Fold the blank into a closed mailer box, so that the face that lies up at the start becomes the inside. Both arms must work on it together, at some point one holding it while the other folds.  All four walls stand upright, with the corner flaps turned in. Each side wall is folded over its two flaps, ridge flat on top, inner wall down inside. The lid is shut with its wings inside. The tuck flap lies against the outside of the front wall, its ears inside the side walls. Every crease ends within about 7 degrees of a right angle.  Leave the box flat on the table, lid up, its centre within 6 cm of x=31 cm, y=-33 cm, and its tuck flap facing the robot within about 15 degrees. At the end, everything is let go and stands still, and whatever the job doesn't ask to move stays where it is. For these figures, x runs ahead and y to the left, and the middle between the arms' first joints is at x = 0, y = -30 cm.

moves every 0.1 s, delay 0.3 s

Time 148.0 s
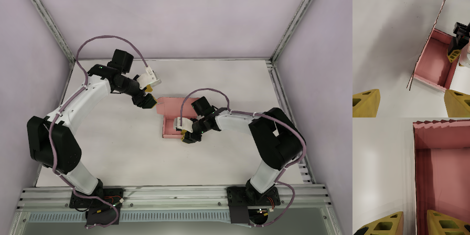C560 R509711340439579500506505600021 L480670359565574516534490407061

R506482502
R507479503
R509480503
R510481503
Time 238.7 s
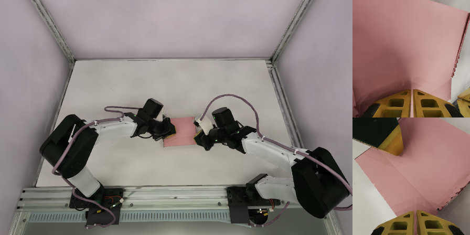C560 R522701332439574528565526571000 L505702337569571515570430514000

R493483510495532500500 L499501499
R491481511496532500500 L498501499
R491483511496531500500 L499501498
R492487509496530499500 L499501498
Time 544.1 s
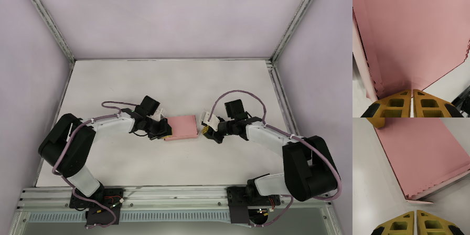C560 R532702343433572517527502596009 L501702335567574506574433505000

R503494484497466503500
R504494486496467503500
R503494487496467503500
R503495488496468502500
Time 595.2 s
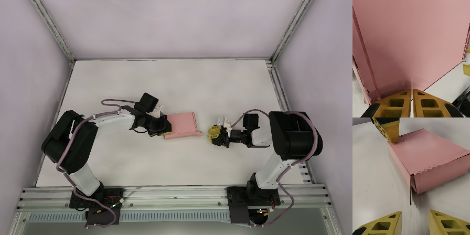C560 R536708342407530523528514595024 L501702339569572507572431505000

R495501501500500499500
R491502501501500498500
R487503502502501497500
R486502503503501496500
R489500506504502497500
R492499509504502498500
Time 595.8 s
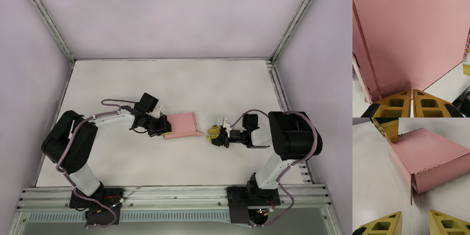C560 R535709342407531522528515595024 L500702339568573506572431505000

R492499510504502498500
R493499508503502499500
R492499508504501499500
R491499508504501500500
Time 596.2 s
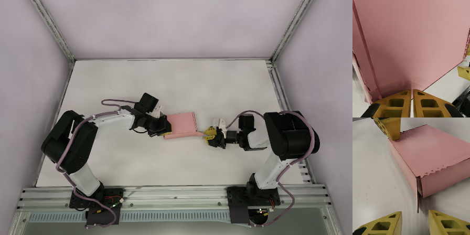C560 R532710341408533522528515595024 L500702339568573506572431505000

R492499507504501500500
R494498507504501500500
R496496507504501500500
R497496506504501499495
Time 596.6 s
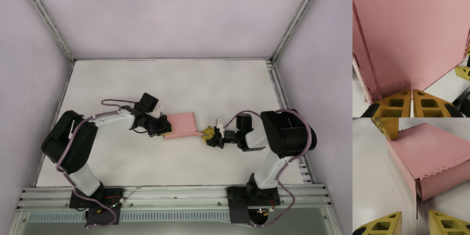C560 R530711342408533522529516595024 L500702339568573506572431505000

R497496505504501499495
R497496505504501499495
R498496505504500500495
R499496504503500500495
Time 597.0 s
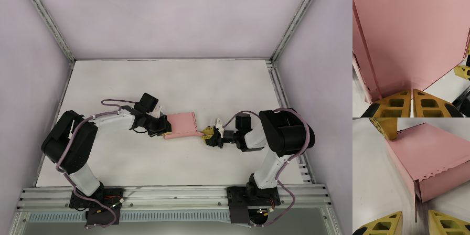C560 R530712343409534523529515594020 L500702339568573506572431505000

R499497502502500500495
R499498502502500500495
R500498501501500500495
R500498501501500500495
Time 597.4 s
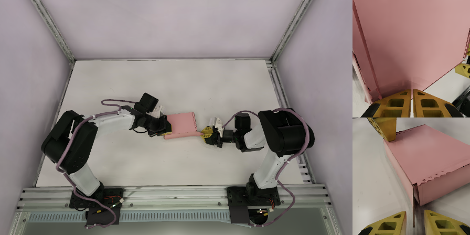C560 R529711343409533524530513595014 L500702339568573506573431505000

R500499500500500500495
R500499500500500500495
hold
hold
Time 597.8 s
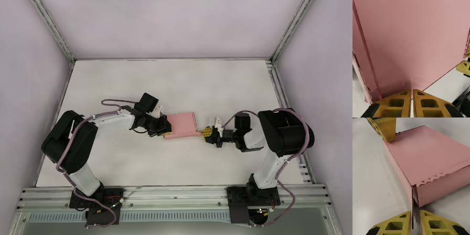C560 R529711344409533524530512595002 L500702339568573506573431505000

hold
hold
R501499501500500500508
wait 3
R500499500497501500500
R500499499495501499500
R500499499489502498500
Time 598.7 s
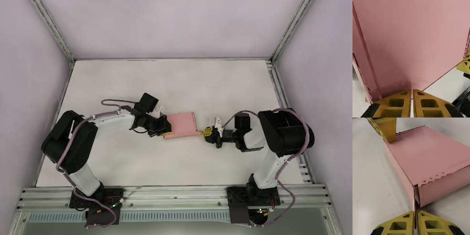C560 R529711343409533524530512595001 L500702339568573506573431505000

R500498499484503498500
R500498500480504497500
R500498500477504497500
R500498499476504496500
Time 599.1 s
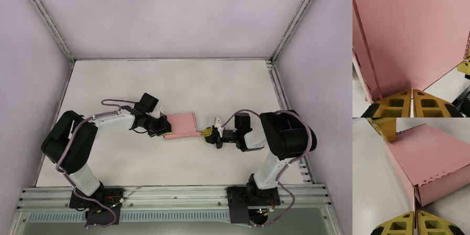C560 R529710342409536523531517594001 L500702338568573506573431505000

R500498499475504496500
R500497498474503496500
R500497497474502497500
R500497496473502497500
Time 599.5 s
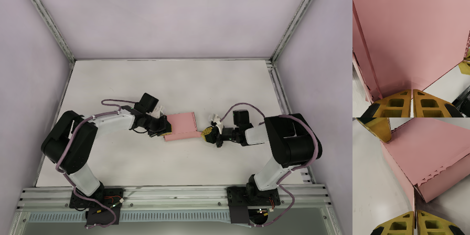C560 R529710341412543518535534587001 L500702338568573506573432505000

R500497496473501498500
R500497496473501498500
R500497495472500499500
R499498494472500499500
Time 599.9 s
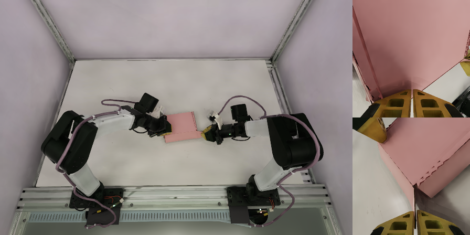C560 R530709340415551508539553575001 L500702338568573506573432505000

R499499494472500499500
R499499493479501500500
R499500494485501501500
R499500494490501502500
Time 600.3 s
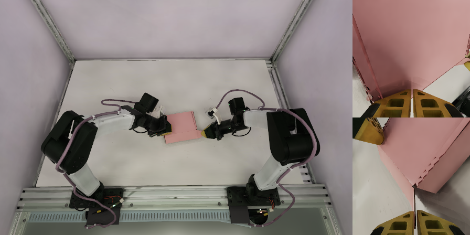C560 R530708340417555497541566563001 L500702338568573506573432505000

R499501495492500503500
R498501495492500503500
R498501496492500503500
R498501496493500503500
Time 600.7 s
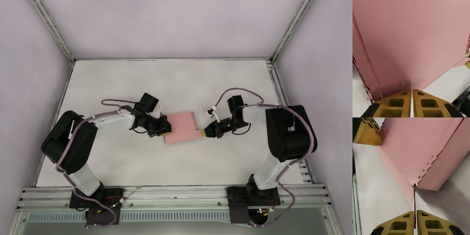C560 R530708339417556494543569558001 L500702338568573506573432505000

R499500496495500502500
R499500496497500502500 L500500502
R499500497 L500500502
R499501497 L500500502
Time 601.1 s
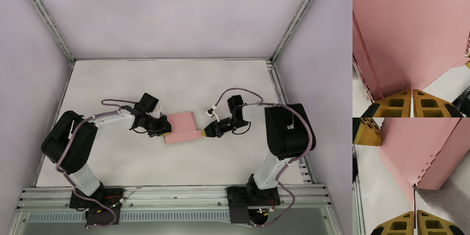C560 R530708339416554492542572555001 L500702338568573506573432505000

R499501498 L500500502
L500500502
L500500502
L500500503
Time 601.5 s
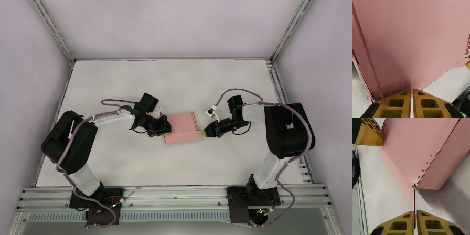C560 R530708339416554492542573554001 L500702338568573506573432505000

L500500503
R500500499495500499500 L500500503
R501499499490500499500 L500500503
R501498499484500498500 L500500503
R501497499480499497500 L501500503
R501497498478499496500 L501500503
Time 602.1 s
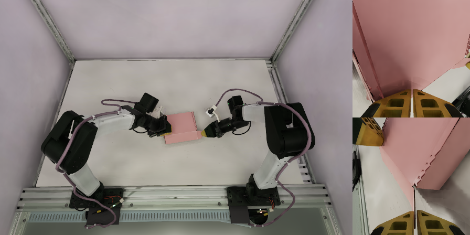C560 R530708338416553490541576551001 L500702338568573506573432505000

R501496498478499496500 L501500503
R501497498479499495500 L501500503
R501497498478499495500 L501500503
R501497499478499496500 L501500503
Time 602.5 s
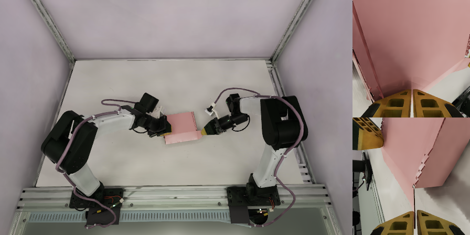C560 R530706338416551479542584535001 L500702338568573506573432505000

R501497499478499496500 L501500503
R501497498479499496500 L501500503
R501497499480499496500 L501500502
R501497499481499496500 L501500503
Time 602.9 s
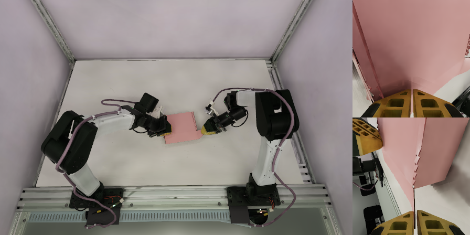C560 R530705337418546466545588511001 L500702338568573506573432505000

R501497498482498497500 L500500502
R501498498485498497500 L501500503
R501498498488498497500 L501500503
R501499498492498498500 L501500503
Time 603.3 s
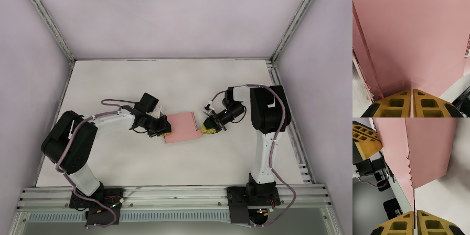C560 R530703337419541458548588493001 L500702338568573506573432505000

R501499497496498498500 L501500503
R501500497498498499500 L501500503
R501500497 L501500503
R501500497 L501500503
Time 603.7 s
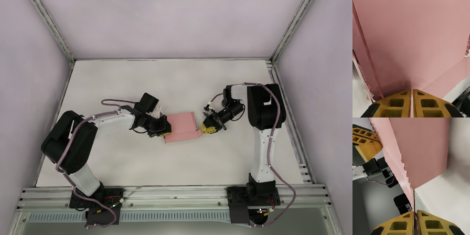C560 R530703337419537454548586485001 L500702338568573506573432505000

R501500497 L501500503
R501500497 L501500503
R501500497 L501500503
R501500497 L501500503
R501500497 L501500503
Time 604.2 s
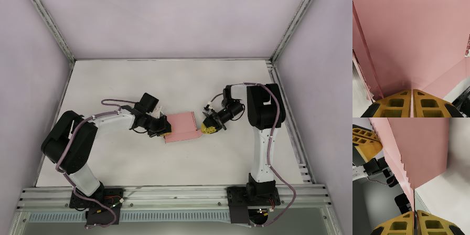C560 R530703337420537454548586485001 L500702338568573506573432505000

R501500498 L501500503
R501500498 L501500503
R501500498 L501500503
R501500498 L501500503
R501500498 L501500503
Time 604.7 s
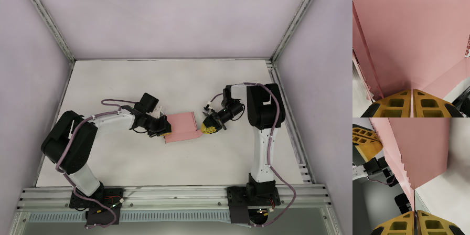C560 R530703337420537453548586485001 L500702338568573506573432505000

R501500498 L501500503
L501500503
L501500503
R501501500500500499490 L501500503
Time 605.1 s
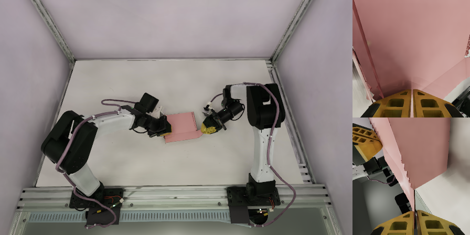C560 R530702337420537453549586485001 L500702338568573505573432505000

R500502500 L500500503
R500502500500500499515 L501500503
R500502500500500499515 L501500503
R500502500500500499511 L501500503
R499501502 L501500503
R499500503 L501500503
R499500503 L501500503
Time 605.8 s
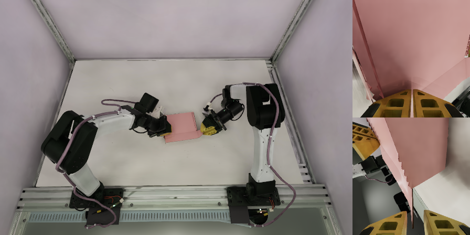C560 R530703336421538451550585485015 L500702338568573505573432505000

R503498504502504501500 L501500503
R507497505504507500500 L501500503
R510495506505510500500 L501500503
R512492508508511500500 L501500503
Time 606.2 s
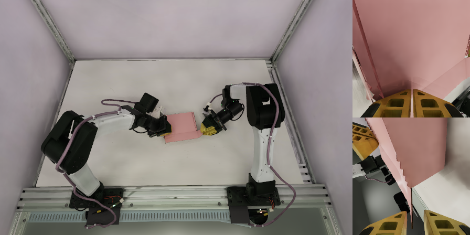C560 R530703336421538451551585484015 L500702338568573505573432505000

R513488513512512500500 L501500503
R512487514514512501500 L501500503
R507489512519505503500 L501500503
R503491511524499504500 L501500503
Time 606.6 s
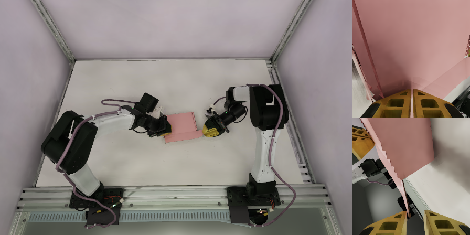C560 R534702335419540457552583480015 L500702338568573505573432505000

R500492510528493506486 L501500503
R501492508531490506486 L501500503
R502492507533488506500 L500500503
R501492506534487506500 L501500503
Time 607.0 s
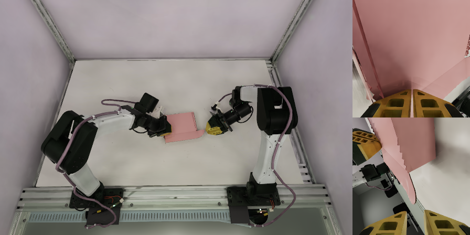C560 R535701337418543464550586489004 L500702338568573505573432505000

R500491506535486505500 L501500503
R499492505535485505500 L501500503
R498493505535485505500 L501500503
R498494505535485505500 L501500503
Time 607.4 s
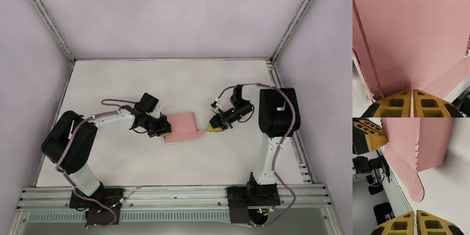C560 R536699338419548466546588514000 L500702338568573505573432505000

R497496506535485506500 L501500503
R496496507536485506500 L501500503
R495497508536485506500 L501500503
R495498508536485506500 L501500503
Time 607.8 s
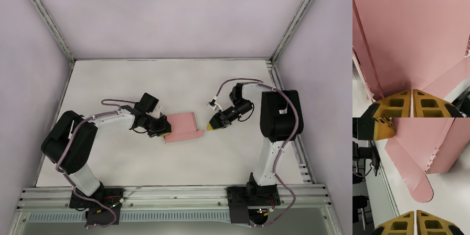C560 R535698339422553467539583541000 L500702338568573505573432505000

R494498509536485506500 L501500503
R494498510536485506500 L501500503
R494498511536485506500 L501500503
R494497512536485506500 L501500503
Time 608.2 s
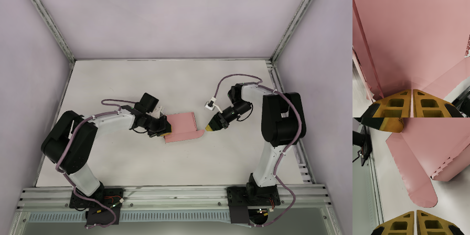C560 R534699340424557470528571565000 L500702338568573505573432505000

R494497512536485506500 L501500503
R493497512537485506500 L501500503
R493497512537485506500 L501500503
R493496513537485506500 L501500503
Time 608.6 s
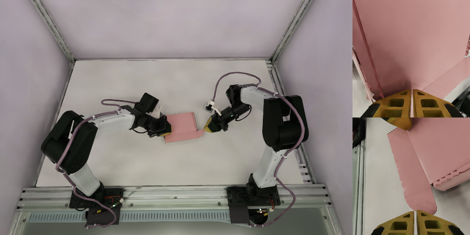C560 R532699341425561474515554583000 L500702338568573505573432505000

R493496514537485507500 L501500503
R493497514537485507500 L501500503
R494498513533487506500 L501500503
R494497513528490505500 L501500503
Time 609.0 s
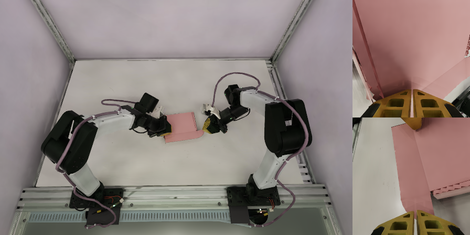C560 R531700342426564479501532595000 L500702338568573505573432505000

R495495513522493504500 L501500503
R496494513518496504500 L501500503
R496493512515497504500 L501500503
R497493511513498503500 L501500503
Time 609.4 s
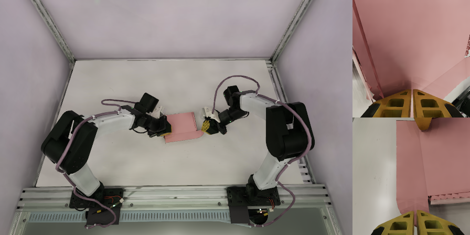C560 R530701343426565483491515598000 L500702338568573505573432505000

R497492510512498503500 L501500503
R497493509510499503500 L501500503
R498495507507499502500 L501500503
R498498504504500501500 L501500503
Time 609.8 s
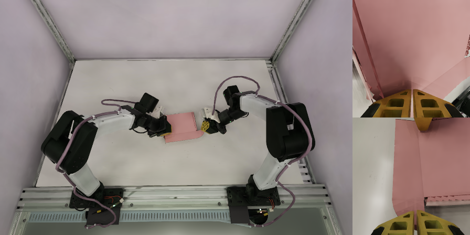C560 R529701344425565485489510599000 L500702338568573505573432505000

R499500502 L501500503
L501500503
L501500503
L501500502
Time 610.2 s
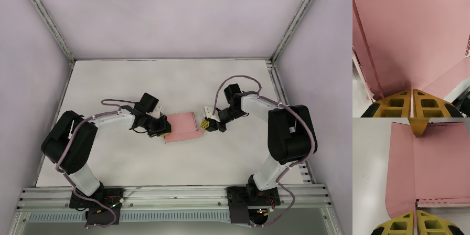C560 R529699346425565490488502599000 L500702338568573505573432505000

L501500502
L501500502
R501502499 L501500502
R501505499 L501500502
R502508499
R502507501
R503507501
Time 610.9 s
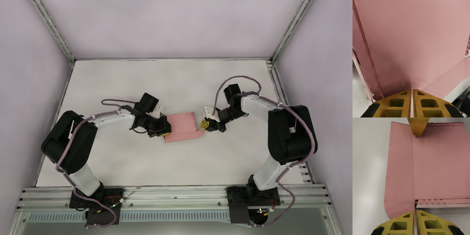C560 R529699346424565490488501599000 L500702338568573505573432505000

R505508502
R506511501
R507512500
R506512501
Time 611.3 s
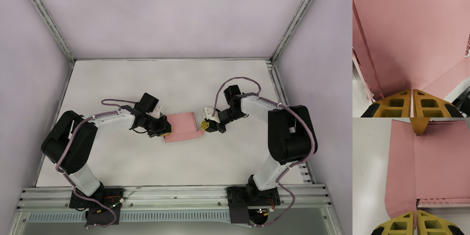C560 R529700346424565490488501599000 L500702338568573505573432505000

R506513501
R506514501
R506516500
R506518500497500500500
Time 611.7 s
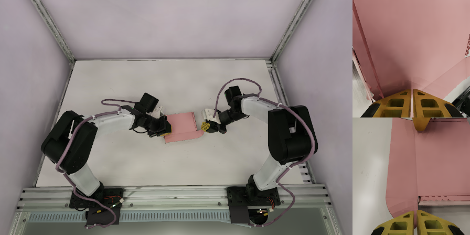C560 R529701345424565491487500599000 L500702338568573505573432505000

R505518499497500500500
R505518499497500500500
R504517498497500500500
R503517499497501500500
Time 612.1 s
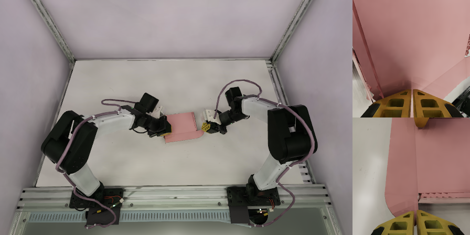C560 R530703345424565491487499599000 L500702338568573505573432505000

R503515499497501500500
R503512500497501500500
R503511501496501500500
R503510500496501500500
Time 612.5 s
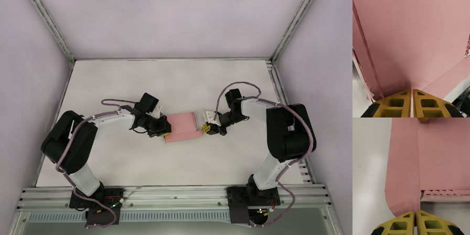C560 R530705345424565491487499599000 L500702338568573505573432505000

R503510500496501500500
R503509500496501500500
R502508500497501500500
R501504501
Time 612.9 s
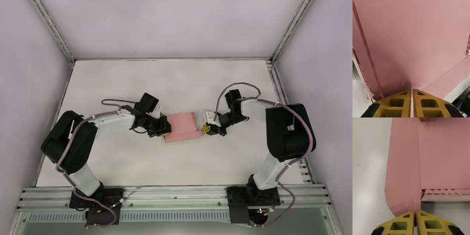C560 R531706345424565490487499599000 L500702338568573505573432505000

hold
hold
hold
R499501500
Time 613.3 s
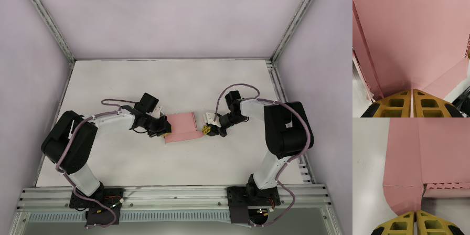C560 R531708345425565489488502599000 L500702338568573505573432505000

R499503500
R498505500
R497507499
R496507497
R495507496
R495506496
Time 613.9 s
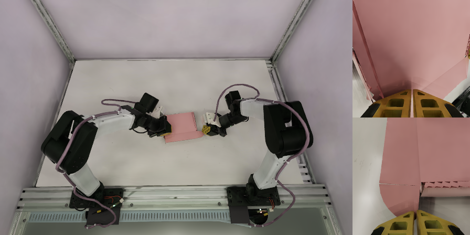C560 R531709345425565490488501599000 L500702338568573505573432505000

R495506496
R494505494
R493505493
R493504493
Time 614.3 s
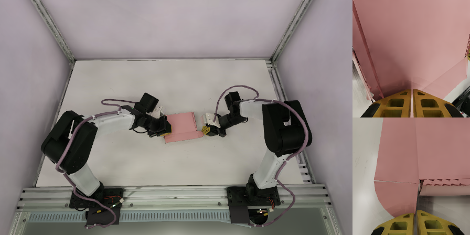C560 R531711346424565491488500599000 L500702338568573505573432505000

R494503494
R495503494
R496502494
R496502494
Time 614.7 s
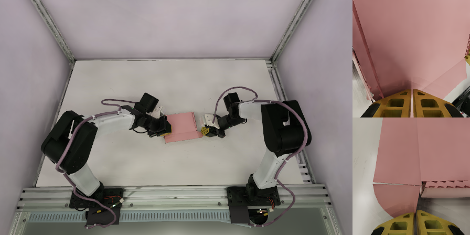C560 R530712345424565491488499599000 L500702338568573505573432505000

R496502495
R496501495
R497501495
R498501497
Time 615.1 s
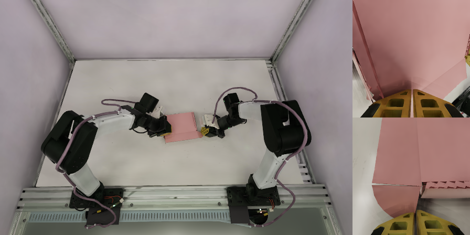C560 R530712345424565491488500599000 L500702338568573505573432505000

hold
hold
hold
hold
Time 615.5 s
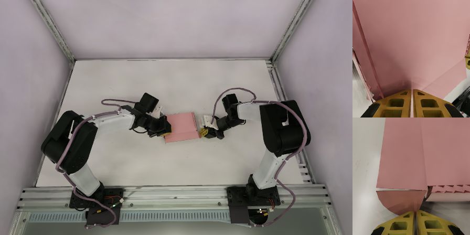C560 R529713344424565490488502599000 L500702338568573505573432505000

R499500499
R497500499
R496501498
R497501499
R498501500
R498500501
